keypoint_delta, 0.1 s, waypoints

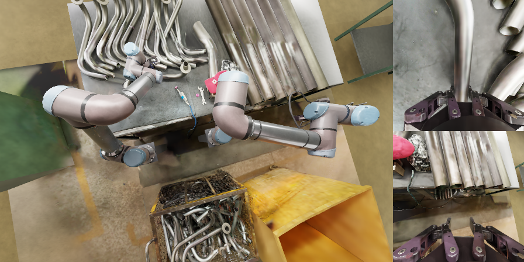R 724 641 146, 22 96 19, 96 -25 14, 52. L -227 959 527, 26 96 3, -3 -2 100, 39. Camera 992, 11 99 8, 99 -11 0

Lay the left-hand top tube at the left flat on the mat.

R500500500495501501504498501 L500504500502500461499498540
